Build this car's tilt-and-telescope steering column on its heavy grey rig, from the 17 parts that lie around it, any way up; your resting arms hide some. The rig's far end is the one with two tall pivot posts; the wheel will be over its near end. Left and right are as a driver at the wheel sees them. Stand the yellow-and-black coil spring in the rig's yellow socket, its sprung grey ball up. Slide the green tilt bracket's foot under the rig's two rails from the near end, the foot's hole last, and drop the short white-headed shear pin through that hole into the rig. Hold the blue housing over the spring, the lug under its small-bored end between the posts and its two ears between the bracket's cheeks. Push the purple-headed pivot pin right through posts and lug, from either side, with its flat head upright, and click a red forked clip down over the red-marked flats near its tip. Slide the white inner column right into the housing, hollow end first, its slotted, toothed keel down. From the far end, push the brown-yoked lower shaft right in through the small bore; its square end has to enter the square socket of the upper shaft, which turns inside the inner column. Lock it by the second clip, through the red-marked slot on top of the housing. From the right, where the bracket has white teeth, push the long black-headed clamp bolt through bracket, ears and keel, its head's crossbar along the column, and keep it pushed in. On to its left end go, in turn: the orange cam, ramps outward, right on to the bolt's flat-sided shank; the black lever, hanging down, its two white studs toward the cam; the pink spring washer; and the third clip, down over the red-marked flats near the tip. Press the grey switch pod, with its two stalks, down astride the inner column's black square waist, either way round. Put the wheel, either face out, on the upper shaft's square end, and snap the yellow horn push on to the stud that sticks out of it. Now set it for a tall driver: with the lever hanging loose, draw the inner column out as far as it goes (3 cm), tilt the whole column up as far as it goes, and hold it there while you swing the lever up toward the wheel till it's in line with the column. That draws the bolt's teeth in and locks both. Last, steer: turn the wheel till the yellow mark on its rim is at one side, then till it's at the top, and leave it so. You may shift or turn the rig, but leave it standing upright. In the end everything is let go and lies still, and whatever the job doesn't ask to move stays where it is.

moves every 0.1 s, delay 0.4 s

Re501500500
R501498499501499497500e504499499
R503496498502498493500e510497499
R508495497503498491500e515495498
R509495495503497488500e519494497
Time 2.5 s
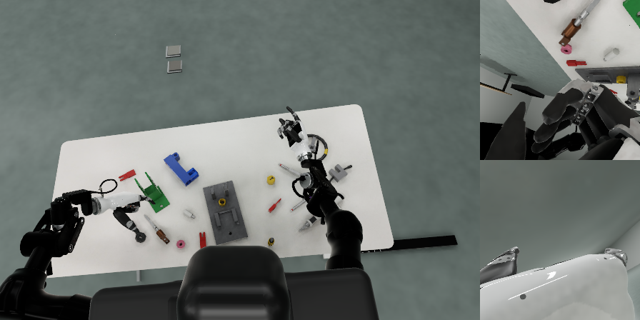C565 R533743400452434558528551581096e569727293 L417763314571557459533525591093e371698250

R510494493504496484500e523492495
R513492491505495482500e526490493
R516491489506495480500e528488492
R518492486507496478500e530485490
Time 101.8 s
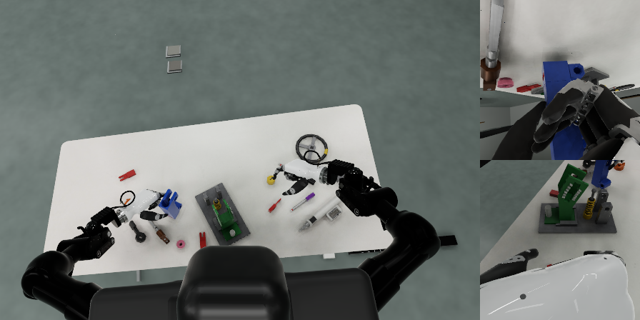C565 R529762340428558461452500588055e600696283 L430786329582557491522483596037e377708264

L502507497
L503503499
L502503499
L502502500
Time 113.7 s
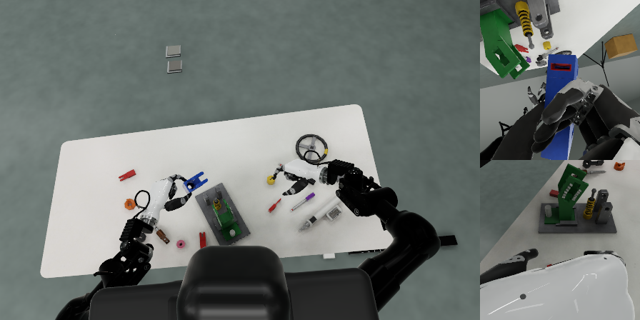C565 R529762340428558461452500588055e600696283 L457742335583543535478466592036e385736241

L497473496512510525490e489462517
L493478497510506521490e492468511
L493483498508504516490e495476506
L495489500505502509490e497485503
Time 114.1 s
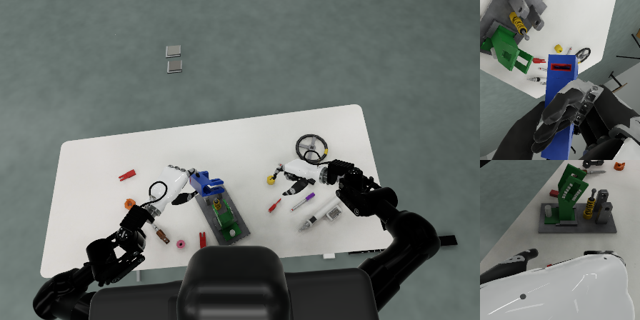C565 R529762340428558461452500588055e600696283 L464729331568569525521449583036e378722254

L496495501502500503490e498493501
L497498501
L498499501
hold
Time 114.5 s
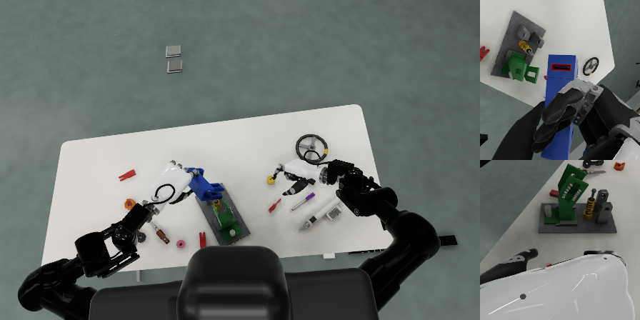C565 R529762340428558461452500588055e600696283 L462722330554580528539447575037e376712259

hold
hold
L502502502500501501490e501500504
L510507505498505503490e505500512
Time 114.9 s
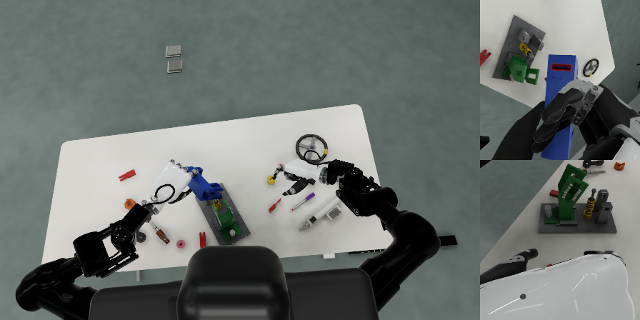C565 R529762340428558461452500588055e600696283 L462722330553580529539447575037e376711260

L521515506495510505490e510499524
L530520508494515508490e516496533
L536525507493519512490e522491541
L536529504492521517490e528483546
L530531503492521521490e533476546
L520529504492519524490e537469542
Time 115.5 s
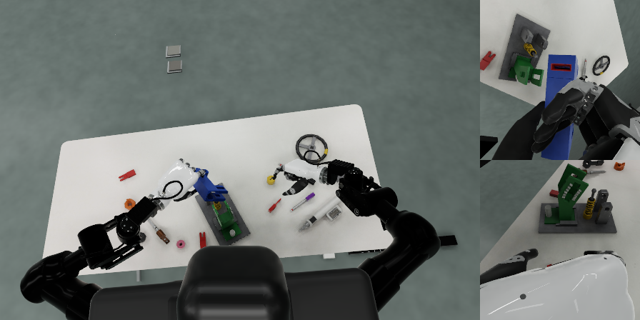C565 R529762340428558461452500588055e600696283 L467729331550585518550455574037e379710265

L508524505493516526490e539465536
L498516508496512526490e538464528
L491508511498508523490e534467520
L490501510499505518490e527473513
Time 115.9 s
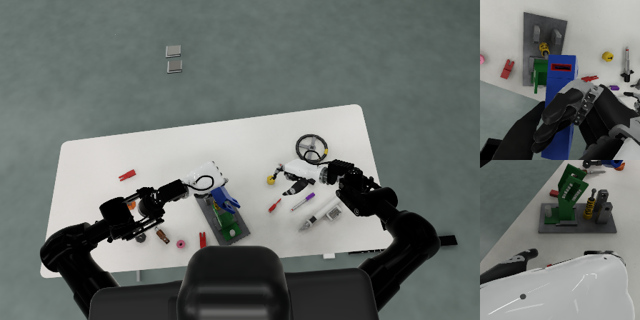C565 R529762340428558461452500588055e600696283 L478747331520597490581489557037e392701283

L494497508500502511490e518483507
L499496504500501504490e508493503
hold
hold
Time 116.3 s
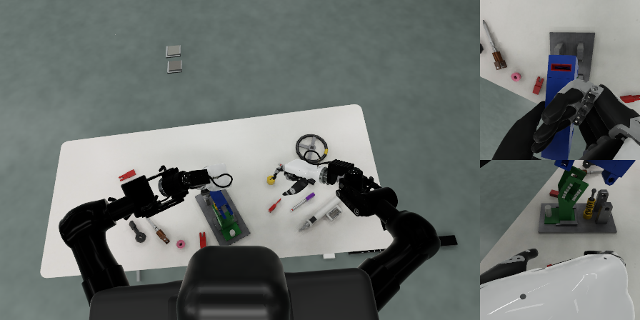C565 R529762340428558461452500588055e600696283 L474754334485597483586522546037e404690292

hold
hold
hold
hold
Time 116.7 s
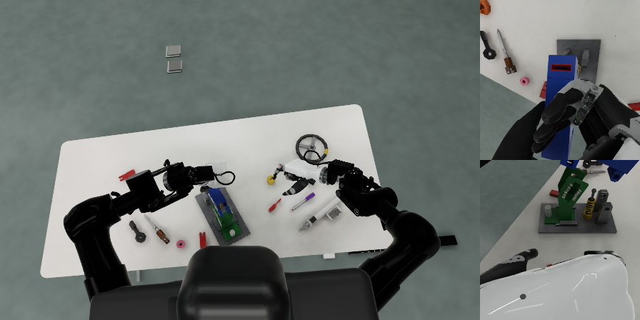C565 R529762340428558461452500588055e600696283 L473753335481597483586524546037e407687293

L500502500
L500504501
L500504501
L501504501
L501504501500500499490
L500504500e500494499
L499505500e500493499
L500500502
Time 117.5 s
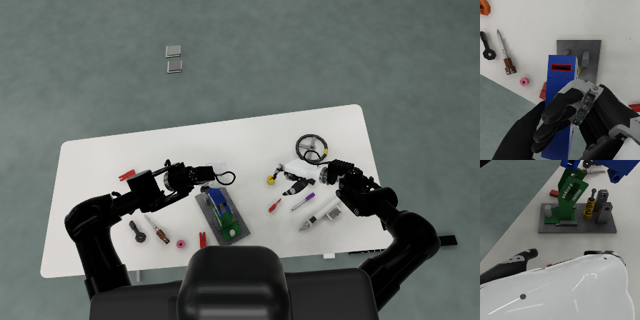C565 R529762340428558461452500588055e600696283 L473754335481597483585525546037e407687293

L500502501
L500504500
L500505500
L500505500
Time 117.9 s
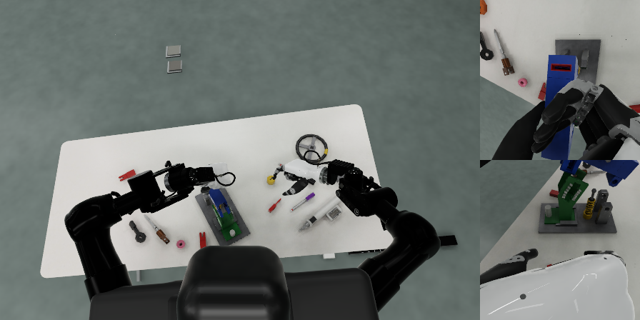C565 R529762340428558461452500588055e600696283 L473756335481597483586524545037e408686293

L500505500
L500505500e501497500
L501505499e501496500
L502501501
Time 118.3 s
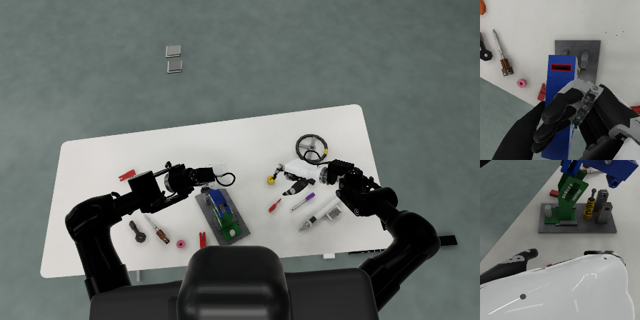C565 R529762340428558461452500588055e600696283 L473757335482597483586524546037e408686293

L501503500
L501504500
L500505500
L500505500
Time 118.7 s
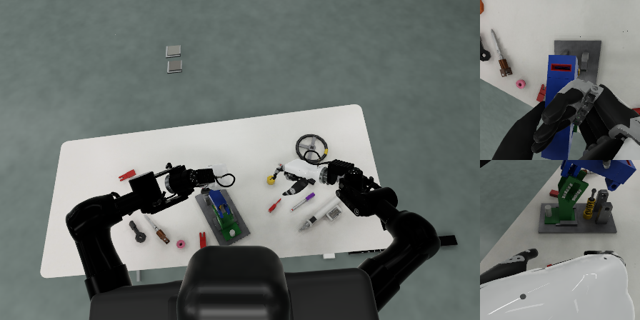C565 R529762340428558461452500588056e600696283 L473759335481597483586524546037e408686293

L500504500
L500502500
L500502500
L500503500
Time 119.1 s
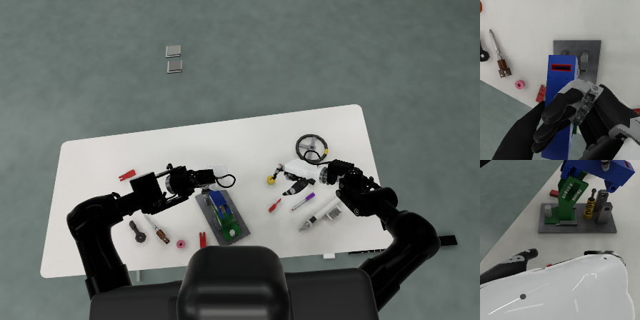C565 R529762340428558461452500588056e600696283 L473760335481597483586524546037e408687293

L500503500
L501503500
L501503500
L500503500
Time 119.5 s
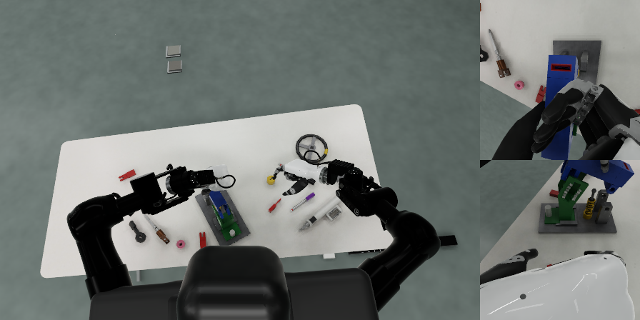C565 R529762340428558461452500588056e600696283 L473761335482597483586524546037e408687293

L500503500
L500503500
L500503500
L500503500
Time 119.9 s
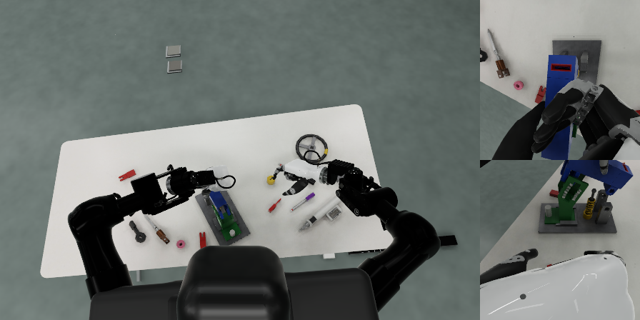C565 R529762340428558461452500588056e600696283 L473762335481597483586524546037e408688293

L501504500
L501504500
L500504500
L500504500
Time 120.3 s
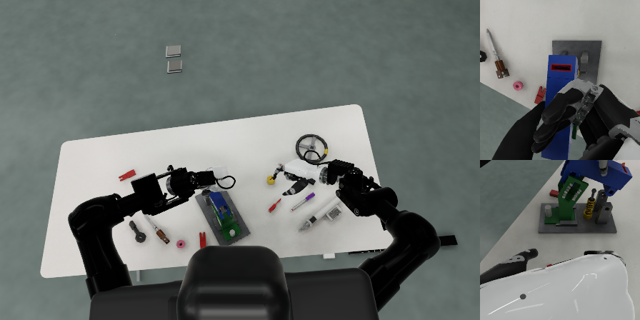C565 R529762340428558461452500588056e600696283 L473763335482597483586524546037e408688294

L500505500
L500505500
L500505500
L501504500
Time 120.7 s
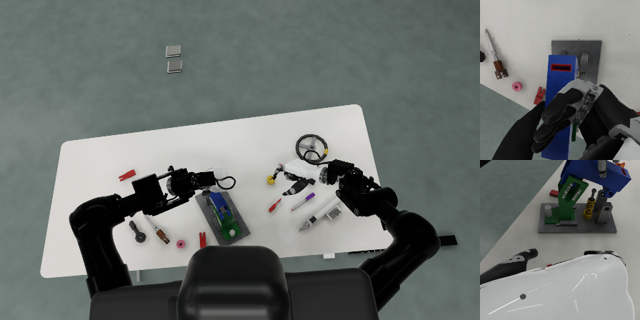C565 R529762340428558461452500588056e600696283 L473764335482597483586524546037e408689294

L501504500
L500503500
L500503500
L500503500
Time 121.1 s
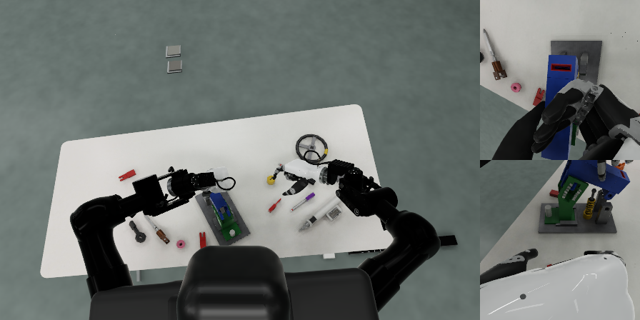C565 R529762340428558461452500588056e600696283 L473766335481597483586524546037e408690294

L500503500
L500503500
L500503500
L500503500
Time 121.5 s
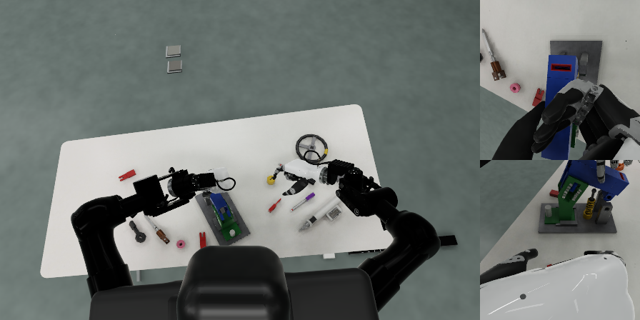C565 R529762340428558461452500588056e600696283 L473766336481597483586524546037e409690294

L501503500
L501504499
L500505499
L500505500
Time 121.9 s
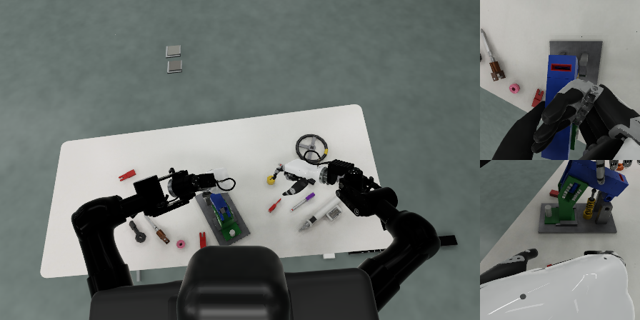C565 R529762340428558461452500588056e600696283 L473767336482597483586524545037e409691294

L500505500
L500505499
L501505499
L501505499
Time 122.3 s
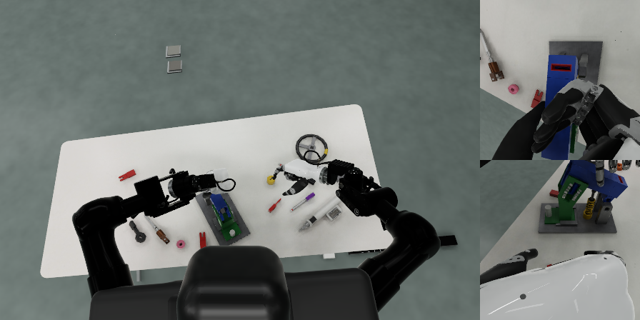C565 R529762340428558461452500588056e600696283 L473769336482597483586524546037e409691294

L500505500
L500505500
L500504499
L501503499
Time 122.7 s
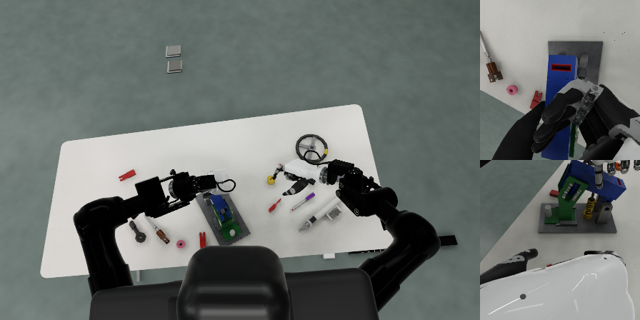C565 R529762340428558461452500588056e600696283 L473770335482597483586524546037e409692294

L500503500
L500504500
L500504499
L501503499
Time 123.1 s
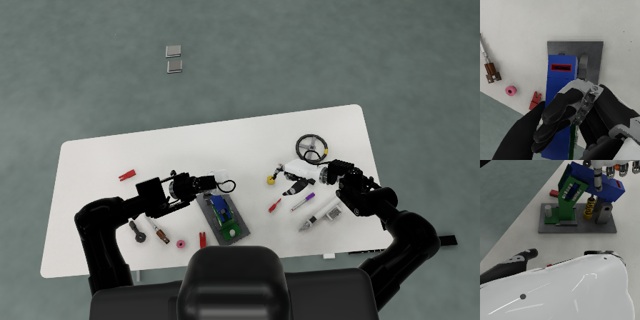C565 R529762340428558461452500588056e600696283 L473771336482597483586524546037e409693294

L501503499
L500502499
hold
hold
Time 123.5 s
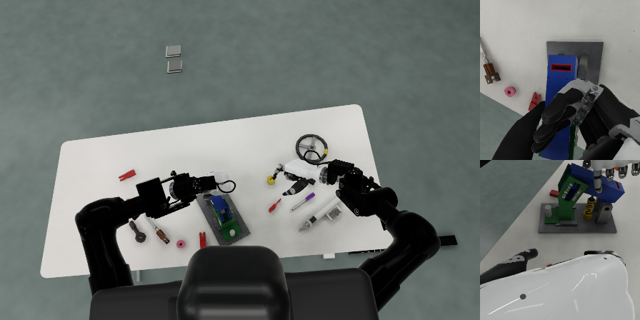C565 R529762340428558461452500588056e600696283 L473772336482597483586524546037e409694294

hold
R504504504502501499500e500503500
R516515514507503498500e501510497
R533529523512505496500e503521493
R548542523516507494500e505528488
R559550515517507491500e506531483
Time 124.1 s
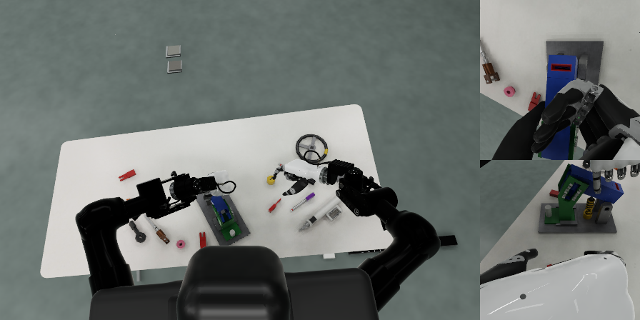C565 R529763341429559462452499588056e601698282 L474773335482597483586524545037e409694294

R564553502515505489500e506531479
R561550491511503489500e505527479
R550543484507502490500e503521481
R531527486504501493500e502513487
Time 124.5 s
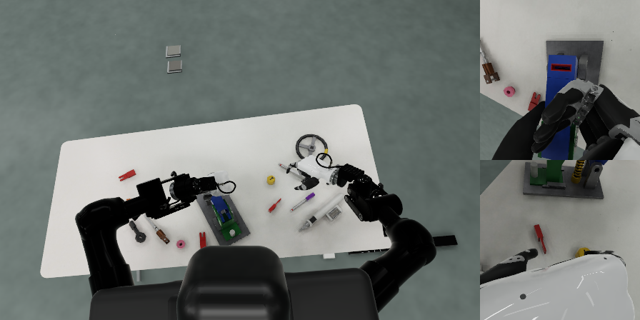C565 R548777351433573483458482589056e602706278 L473773335482597483586524546037e409694294

R512512492e501505494
R502503498
hold
hold
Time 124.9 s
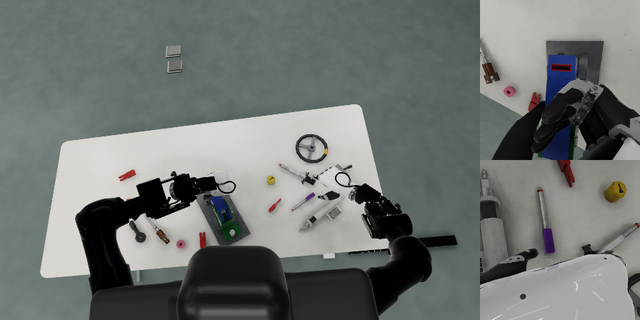C565 R567792347443582495458477588056e603714272 L473773335482597483586524546037e409694294

hold
R495508499500500500483
R490515498500500500483
R488516497499500500494
R490513498
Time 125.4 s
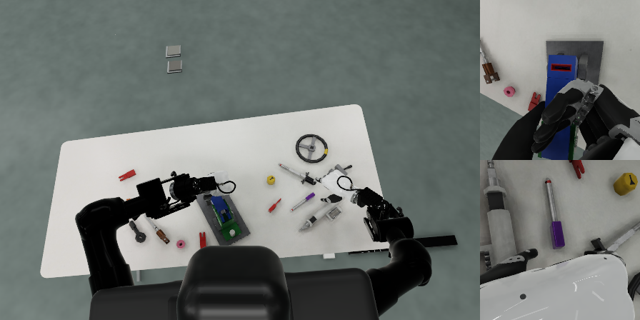C565 R569794346445583495458476587056e603716271 L473773335482597483586524546037e409694294

R493510500
R494509499
R497506500500500500477
R499504500500500500477
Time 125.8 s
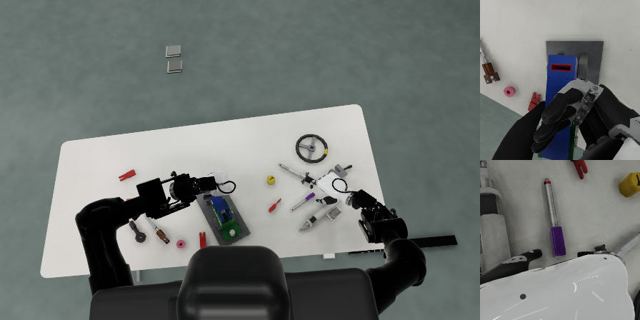C565 R565799346444583495458477588041e601719272 L473773335482597483586524546037e409694294

R500502500500500500477
R500501499500500500485
R500500499500500500490
R500500499500500500490
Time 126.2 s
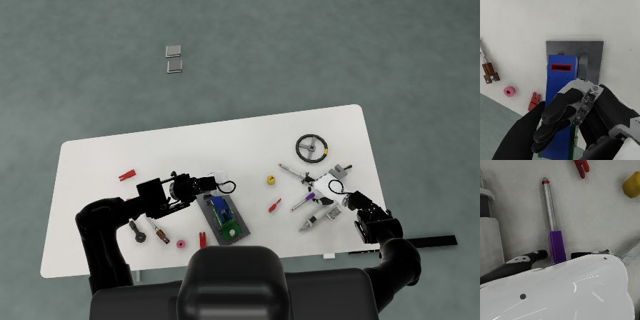C565 R563802346444583495458477588017e600720272 L473773335482597483586524546037e409694294

R501500500500500500490
hold
hold
R500486500
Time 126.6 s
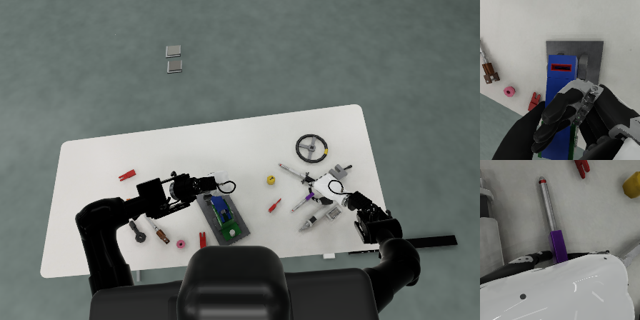C565 R563802345444583495458476588014e600721272 L473773335482597483586524546037e409694294

R500472500
R491462505
R480459509
R484474506
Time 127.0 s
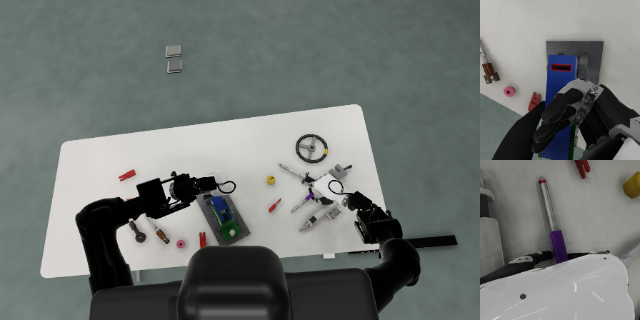C565 R563801345444583495458477588014e601718272 L473773335482597483586524546037e409694294

R496490503
R501498501
R500498501
hold
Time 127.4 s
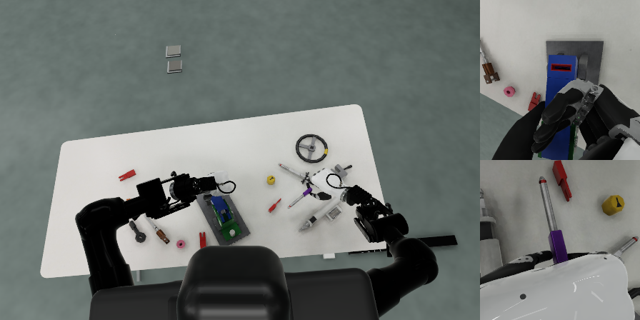C565 R558788346444583495457477587014e605711271 L473773335482597483586524546037e409694294

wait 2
R493499505500501501490e497502504
R474500513501503504490e491506513
R449501522500504507490e481511524
R428501526499505508491e471512534
R416499525499505507491e462509540
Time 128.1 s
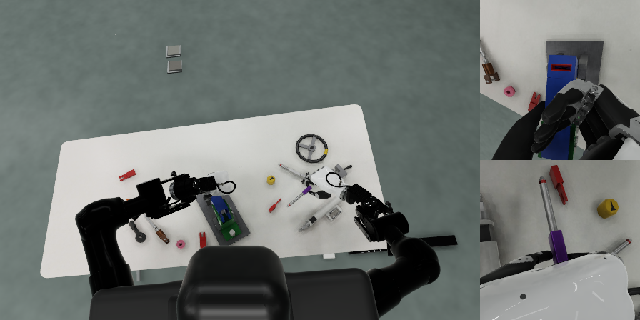C565 R558787348444583496459477588014e604711273 L473773335482597483586524546037e409694294

R412498518498504505491e456504541
R417498511498502502491e453499539
R429498504498501499491e455495532
R447498501499501497491e463493523
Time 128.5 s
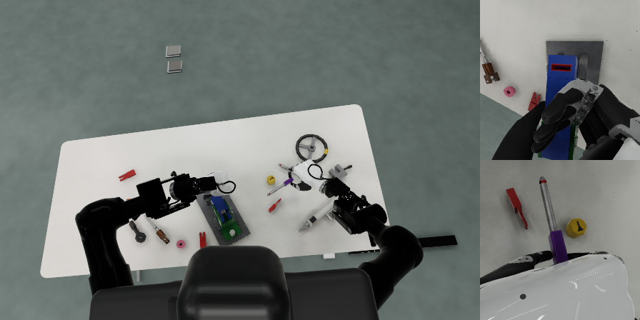C565 R534788358436577501470474592014e594714283 L473773335482597483586524546037e409694294

R467498499e476494514
R485499498e490497505
R497500500
hold
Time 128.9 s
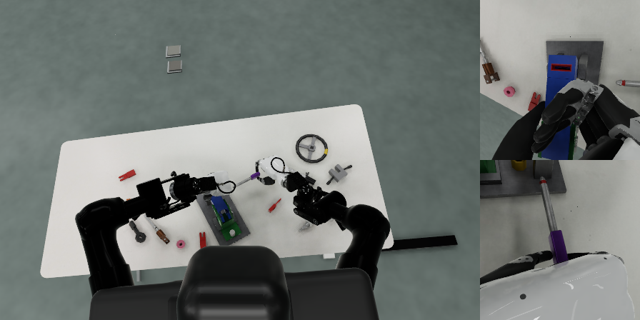C565 R506788362437578502475478594014e580714296 L473773335482597483586524546037e409694294

hold
hold
hold
R497500498499500499491
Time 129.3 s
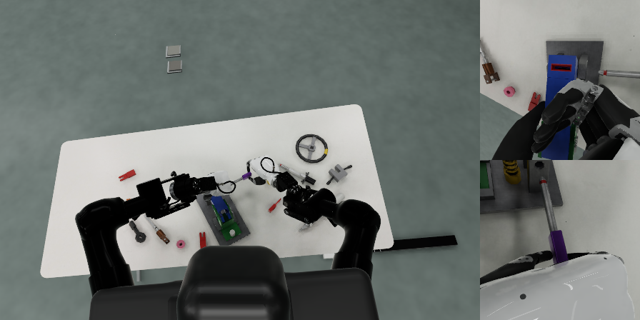C565 R503788362437578501474477594014e575712298 L473773335482597483586524546037e409694294

R496500497
R495499497499499499491
R496500498
R495500498
R494500496
R494500496
R496500498
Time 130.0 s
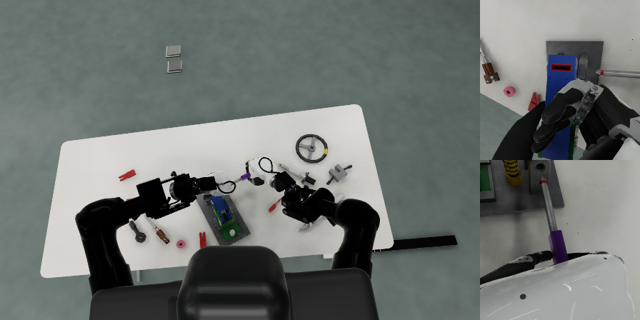C565 R501787361438579500473479594014e574712299 L473773335482597483586524546037e409694294

R498500499
R498500499
R498500498
R497500498
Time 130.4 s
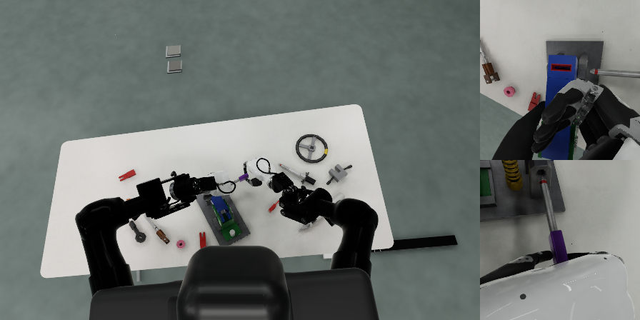C565 R500788360438579500474479594014e574712299 L473773335482597483586524546037e409694294

R497500498
R497499498
R497499498499500500491
R498500498500501499491
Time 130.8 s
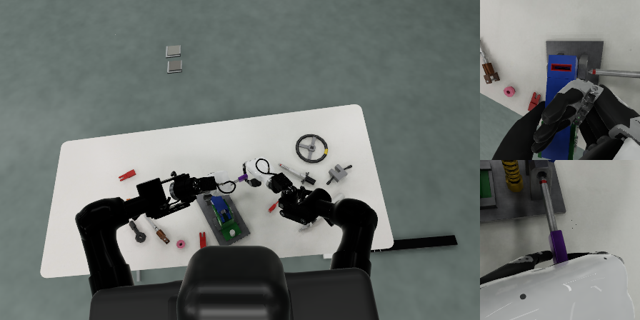C565 R499788359438579500474479594014e573712299 L473773335482597483586524546037e409694294

R498500498
R495499496
R494499496
R495500497
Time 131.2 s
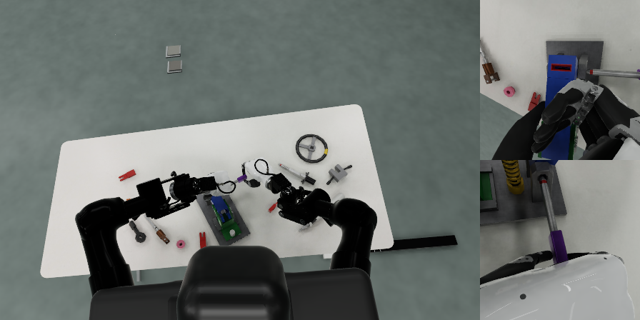C565 R499788359439579500475480595014e573712299 L473773335482597483586524546037e409694294

R496500498
R497500498
R497500498
R497500498
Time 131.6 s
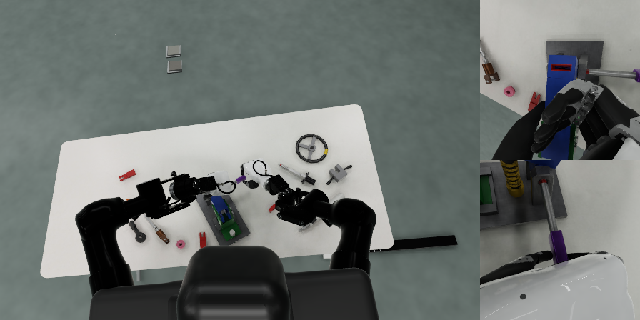C565 R497788358439579501475480595014e572712300 L473773335482597483586524546037e409694294

R497500499
R497500499
R498500498
R496500498
